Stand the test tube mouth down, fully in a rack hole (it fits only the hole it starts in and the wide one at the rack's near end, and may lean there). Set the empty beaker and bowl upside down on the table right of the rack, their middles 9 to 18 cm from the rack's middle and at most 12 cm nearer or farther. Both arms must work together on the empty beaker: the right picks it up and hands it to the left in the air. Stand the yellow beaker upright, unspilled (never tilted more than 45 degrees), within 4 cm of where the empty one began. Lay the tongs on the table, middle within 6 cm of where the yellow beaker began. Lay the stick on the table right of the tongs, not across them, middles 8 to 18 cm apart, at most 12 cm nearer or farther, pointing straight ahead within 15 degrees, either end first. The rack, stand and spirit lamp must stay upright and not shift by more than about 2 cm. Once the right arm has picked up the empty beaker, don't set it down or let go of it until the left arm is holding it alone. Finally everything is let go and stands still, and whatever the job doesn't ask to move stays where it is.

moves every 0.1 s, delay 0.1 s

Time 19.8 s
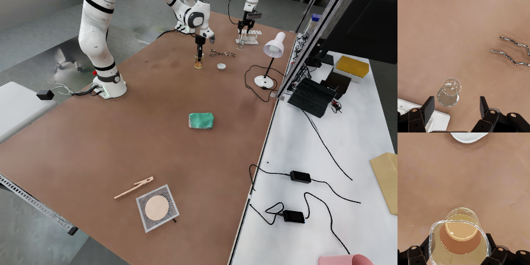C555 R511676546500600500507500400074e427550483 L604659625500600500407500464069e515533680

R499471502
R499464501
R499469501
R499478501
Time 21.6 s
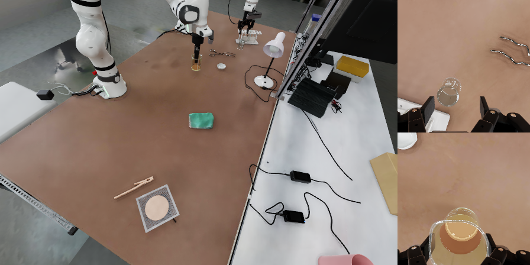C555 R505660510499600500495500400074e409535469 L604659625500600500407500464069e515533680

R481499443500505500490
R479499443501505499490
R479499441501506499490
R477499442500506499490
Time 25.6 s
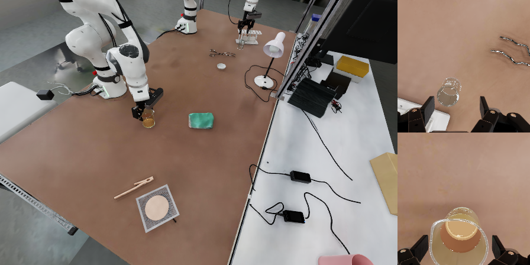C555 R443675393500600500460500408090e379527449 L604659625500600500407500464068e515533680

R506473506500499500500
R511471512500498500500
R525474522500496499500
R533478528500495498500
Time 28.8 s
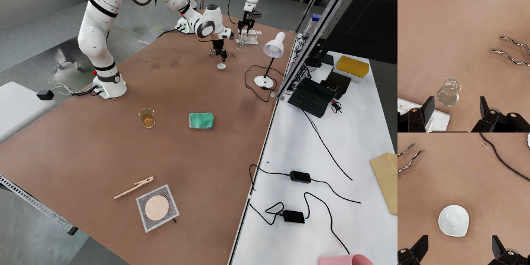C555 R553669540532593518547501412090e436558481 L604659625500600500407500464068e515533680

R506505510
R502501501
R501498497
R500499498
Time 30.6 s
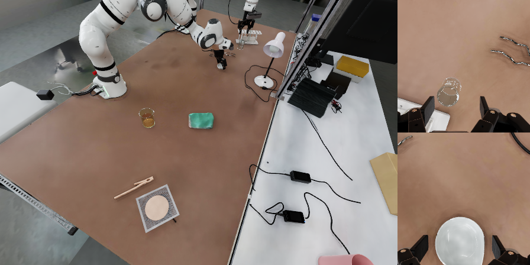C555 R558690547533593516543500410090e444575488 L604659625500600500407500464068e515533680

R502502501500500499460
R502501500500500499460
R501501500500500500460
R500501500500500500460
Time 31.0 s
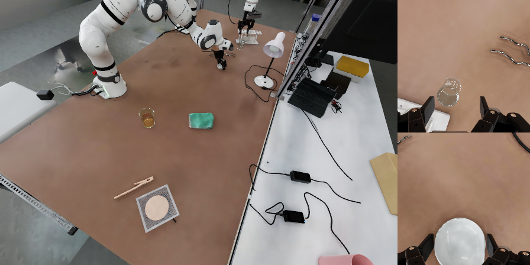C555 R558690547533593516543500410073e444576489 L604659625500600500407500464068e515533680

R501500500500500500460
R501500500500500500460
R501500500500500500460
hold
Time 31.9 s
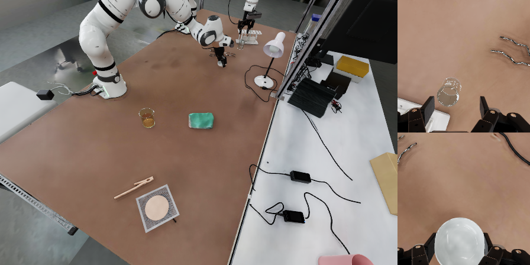C555 R557682547534593516543500410068e442571488 L604659625500600500407500464068e515533680

R492479497
R496492500
R498498501
hold
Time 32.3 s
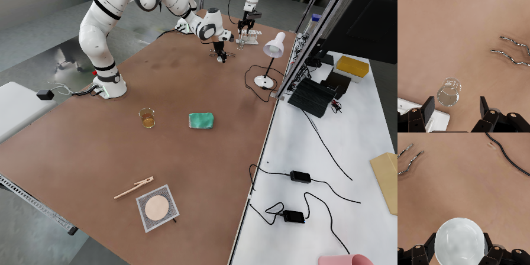C555 R555675546533593516543500410068e439565486 L604659625500600500407500464068e515533680

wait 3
R500497499503503502490 L496496493496498502500
R500494498506505504490 L492492487493497505500
R500489495510509508490 L485486476487496508505
R499485495513511510490 L481482470484495511505
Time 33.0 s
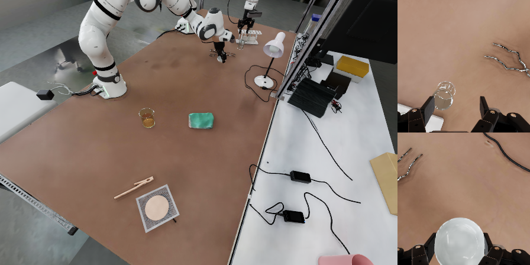C555 R555673545530593520537508407068e439564483 L601657621496600493408493460069e514532681

R499482494516513512490 L476478464480494513509
R499481495517514513490 L475477461479493514505
R499481494518515513490 L475476459478493513508
R499481495518515513490 L474476459478493513500
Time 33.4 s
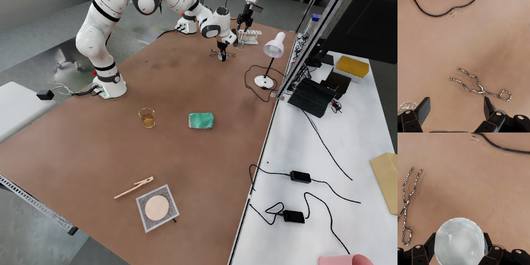C555 R556666542519591536513534407068e441563475 L592647605481591464416466457079e512531683

R498482495518515513490 L474476460478493514507
R498481495518515513490 L475477460479493514500
R499480495517515513490 L476480457479493513507
R499481495517515513490 L475482454479493512500
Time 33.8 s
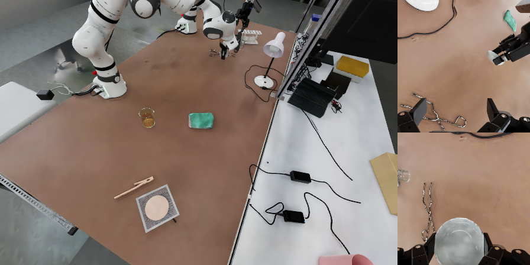C555 R556658540513582556483557420068e442562466 L582637588470570436430438464087e511530684

R499481494518515513490 L474488452480493512500
R499482494518515513490 L475490450481493512500
R498481494518515513490 L475491447481493511500
R498481495517516513490 L475492446481493511500
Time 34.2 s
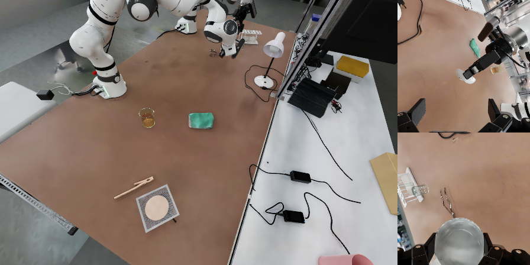C555 R556650537513568573454569444068e441561458 L571631567468543416446418479090e513532680

R498481495517516513490 L477492451482493510500
R498481493517515512490 L480493456484494509500
R499481493518515512490 L486494467488495507500
R499482493518516513490 L491495475491496505500
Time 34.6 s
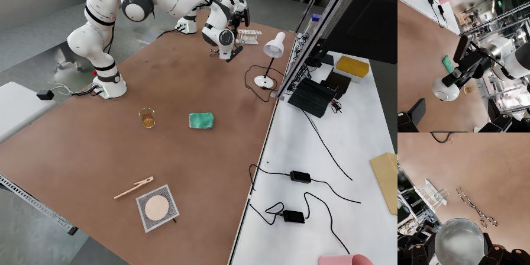C555 R557642534520550584430568476068e439558452 L561628547471517406460409496090e517535674

R499482494517516513490 L497498489496498503500
R499481494517516512490 L500499497
R499482495515514511490 L502499500
R499485494514513511490
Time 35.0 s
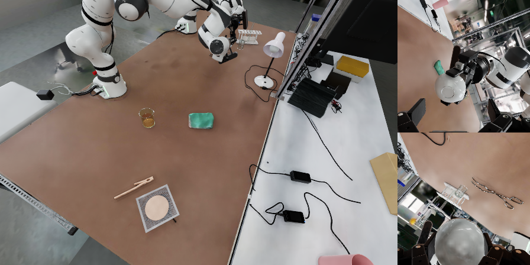C555 R557634532532533589417554510068e436555446 L560627543473511404463407500090e519537672

R499489496511510509490
R498492497508507506490
R498497499503503502490
hold
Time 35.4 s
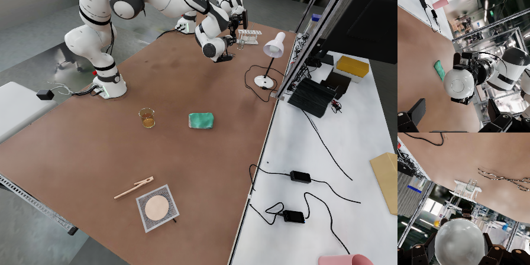C555 R557630530540524588414542528068e433553444 L560627543473511404463407500090e519537672

hold
hold
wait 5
L499501494
L498501488
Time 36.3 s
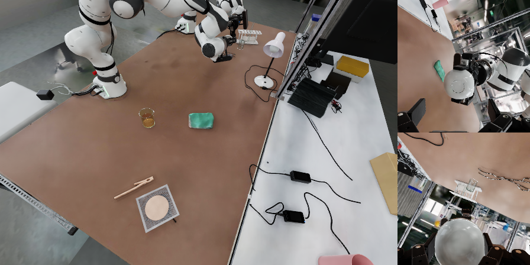C555 R557630530541524588414542528068e433553444 L560627542473511404463407500090e519537671

L497502479
L496503473
L495504470
L494504469
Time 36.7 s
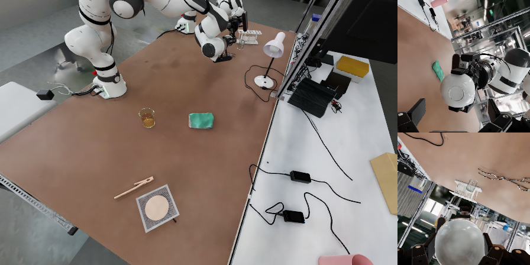C555 R557630530541524588414542528068e433553444 L558628534473511404463407500090e521540668

L495503474
L496502479
L498502487
L499501491
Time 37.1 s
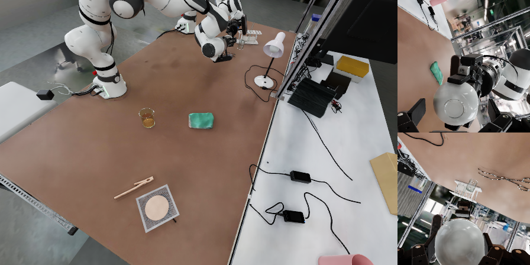C555 R557630530541524588414542528068e433553444 L556629524473511404463407500090e522543663

L499501496500499499460
L500500498500499499460
L500500500500499500460
L500500500500500500460
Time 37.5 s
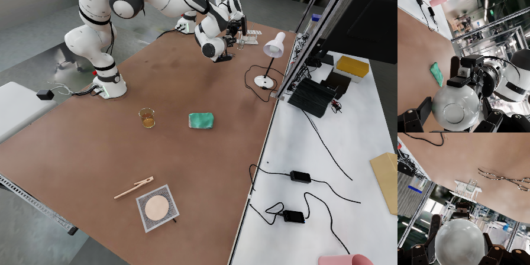C555 R557630530541524588414542528068e433553444 L556630522473511404463407500071e523544662

L499499500499500500460
L499499500499500500460
L499499500499500500460
hold
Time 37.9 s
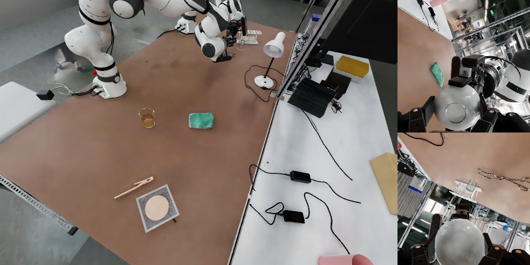C555 R557630530541524588414542528068e433553444 L556630523473511404463407500067e523544662

hold
hold
hold
hold
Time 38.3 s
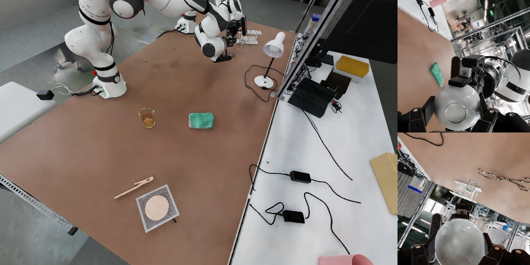C555 R557630530541524588414542528068e433553444 L556630523474510404463407500067e523544662

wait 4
R500500500500500501522
R500500500500500501522
R500500500500500500522
R500500500500500499515 L502502500
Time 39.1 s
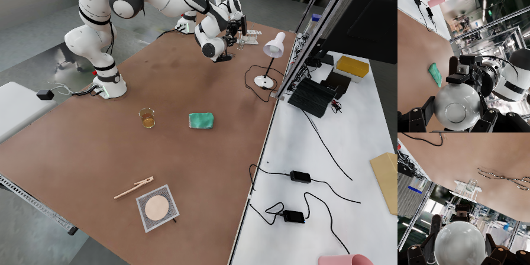C555 R557630530540524588413541528079e433553444 L555629522473510404463407501067e523544662

R496498490500500500507 L506502512
R491495480 L508499521
R484493464499501501500 L515499537504502498490
R479494455498501502500 L520501545507503496490
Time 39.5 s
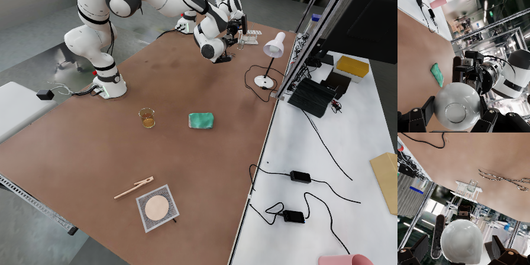C555 R555629524541524588414541529090e430550443 L558629528474511404462407500067e522542665

R478500447496503505480 L528504549513505493490
R478503442495504507480 L531507550517507490490
R480508440494505508464 L537511549522508487490
R480510440494505508473 L539513547523508486490
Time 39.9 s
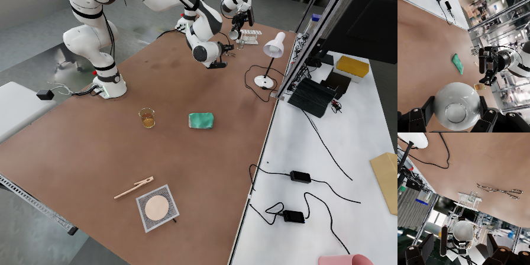C555 R548629501544532583413536533073e420543441 L569631548469533411450415485067e519537672

R479513440494506509476 L540515546525508486490
R477512440494506509486 L541514546525509486490
R475510441493506509495 L542513547525509485490
R475510442493506510500 L541513546524508486490
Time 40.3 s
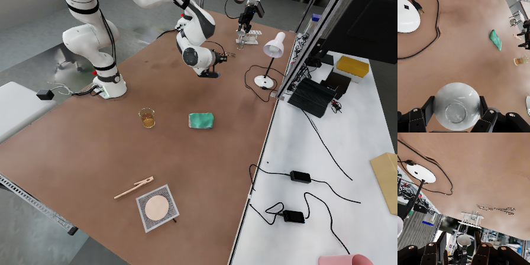C555 R541634474548545575412528539044e412538441 L586636569471568433431436466067e518536676

R474512443493506510500 L541518545522507487490
R474512443493506509500 L541521544521507488490
R473512442494506509500 L541527543518506489490
R473511442494506510500 L541530541516505490490
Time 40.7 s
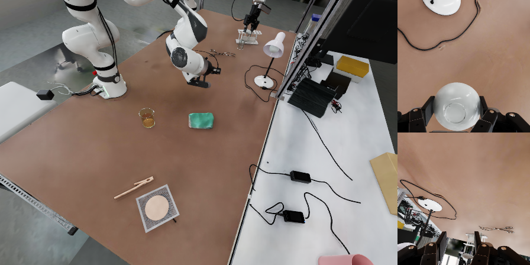C555 R531639449548559565413520545044e406535441 L602643588479589460417463458067e522537675

R474511442494506510500 L540535541513504492490
R475511442493506509500 L541537540512504492490
R475511442493506509500 L541537539511504493490
R475511441493506510500 L541537539512504493490
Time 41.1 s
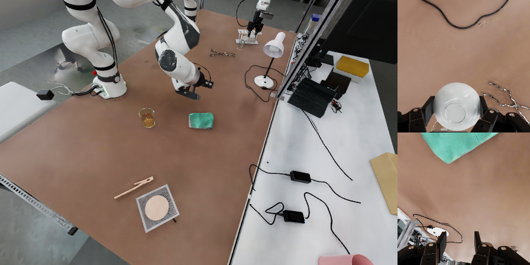C555 R521644424545571554416513552044e403534438 L618657606488597479411480459067e528543671

R474510442494506510500 L538539538511504493490
R473510442494507510500 L534541536510504493490
R469509443494507509500 L526544530508503494490
R468508445493506509500 L521544525506502496490
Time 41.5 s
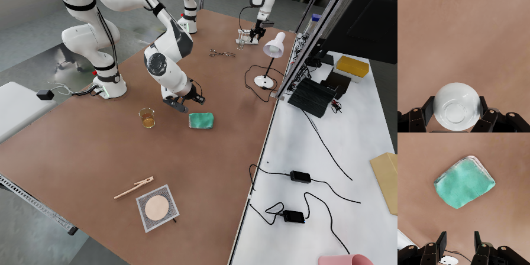C555 R510649398540581543421507560044e402535434 L632674622496600495408495462067e536551668

R466507447493506510500 L513540516504501497490
R464506447494506510500 L508535511
R463505446494506510500 L504524504
R462505446494506510500 L502517501
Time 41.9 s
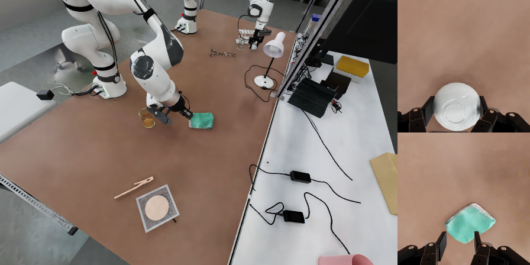C555 R496652375532590531426503568044e401536431 L636690628499600500407499463067e542558665

R464505447494507510500 L502509499
R464505448494507509500 L502506500
R462505446494506510500 L502503500
R462505446494506510500 L502502500
